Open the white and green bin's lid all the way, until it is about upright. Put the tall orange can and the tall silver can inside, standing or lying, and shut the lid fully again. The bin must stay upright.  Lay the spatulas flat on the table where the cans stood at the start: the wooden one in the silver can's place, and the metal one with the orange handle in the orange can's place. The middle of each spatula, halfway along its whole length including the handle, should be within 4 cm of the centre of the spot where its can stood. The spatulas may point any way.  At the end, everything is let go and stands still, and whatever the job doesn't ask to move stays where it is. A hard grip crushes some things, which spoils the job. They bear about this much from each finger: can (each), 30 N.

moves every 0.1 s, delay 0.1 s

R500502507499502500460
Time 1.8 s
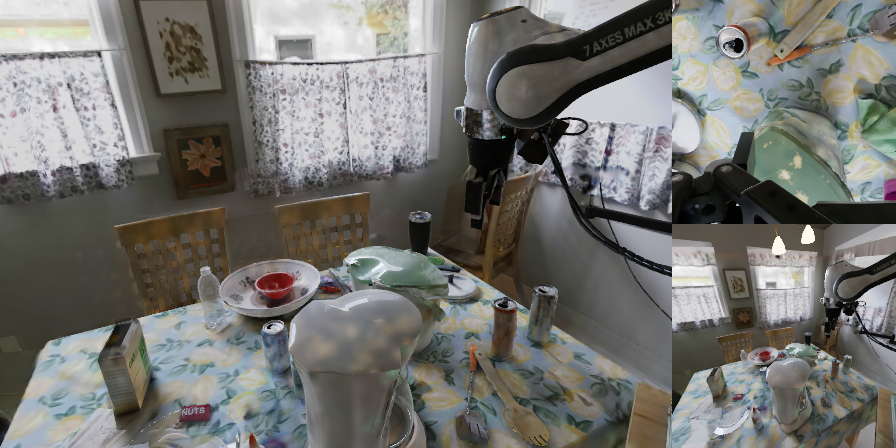C521 R569570421509598518438520424088e638485318

R499505515499504499460
R499509526496514499460
R497511536494523498460
R496513546490534497460
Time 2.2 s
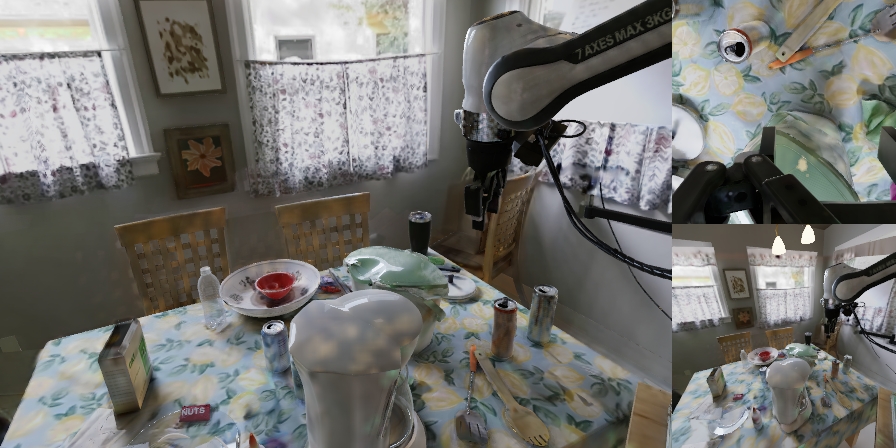C521 R570572425511598516432519429054e634485323

R494515550487541497460
R492517555485546497460
R491519559484548498467
R490521562484549499477
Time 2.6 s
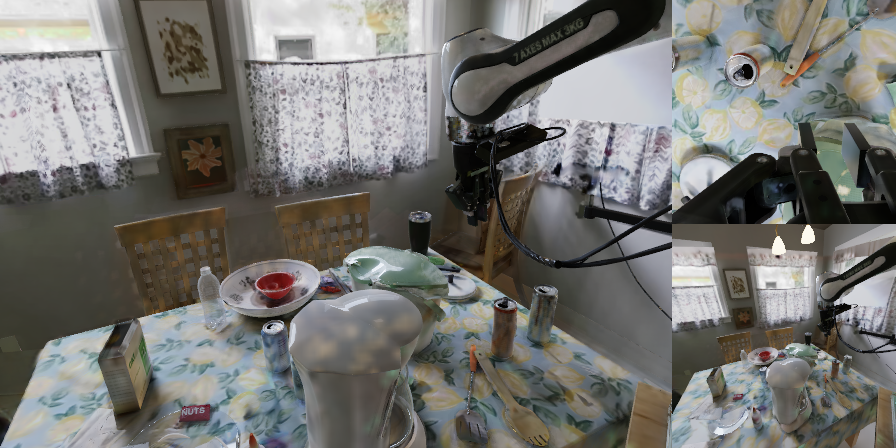C521 R570578438515599499409514461012e622485339

R489522564485550500488
R489522566485550502500
R488523567486549503500
R488524568486548506500
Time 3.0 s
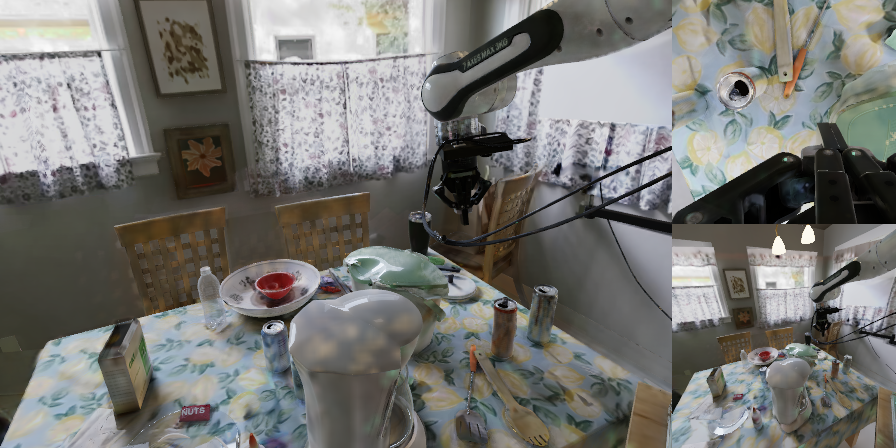C521 R569585455507598480401508508000e610493360

R488525569487548507500
R488527567488548509500
R488528565489548509500
R488530559490547510500
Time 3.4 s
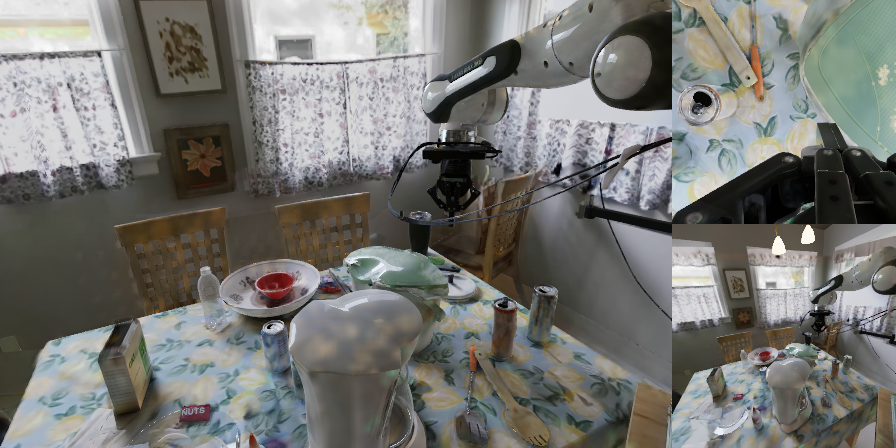C521 R567595474485595472415502553000e606504378

R488531556490546511500
R489531550492540510500
R491532546494536509500
R492526535496525506500
